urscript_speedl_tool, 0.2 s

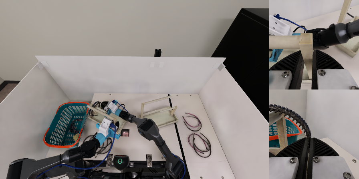R -269 819 510, -87 5 50, 49 -13 86, 2. L -125 724 304, 39 50 77, 89 1 -46, 15. Camera 923, 1 77 64, 100 -1 0

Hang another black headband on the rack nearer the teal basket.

speedl(in_tool([-0.003, 0.002, 0.004, -0.01, 0.00, 0.01]), a=5) # right
rq_move(255) # right
speedl(in_tool([0.000, 0.000, 0.000, 0.00, 0.00, 0.00]), a=5) # left
rq_move(255) # left
